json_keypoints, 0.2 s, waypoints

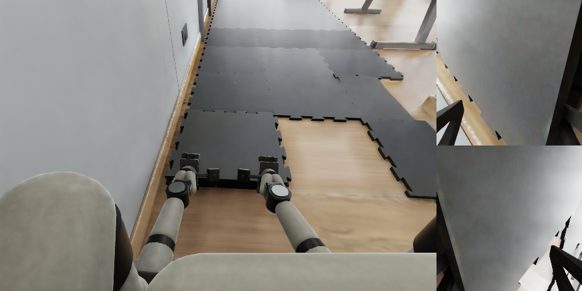R 583 -120 69, 74 -5 -68, 67 -5 74, 89. L 596 162 74, 75 -5 -66, -66 4 -75, 88. Base. Camera 64 60 750, 70 0 -71, 0 -100 0
{"right": {"points": [494.7, -114.4, 150.0, 546.3, -117.4, 28.8, 619.7, -123.0, 109.2]}, "left": {"points": [505.7, 167.8, 153.4, 560.0, 163.6, 33.5, 631.4, 159.4, 115.0]}, "base": [0.0, 0.0, 0.000]}

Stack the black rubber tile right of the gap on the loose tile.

{"right": {"points": [490.4, -113.8, 153.6, 543.0, -117.1, 33.0, 615.3, -122.8, 113.1]}, "left": {"points": [501.7, 166.7, 156.4, 557.8, 162.3, 37.4, 627.7, 158.5, 119.4]}}
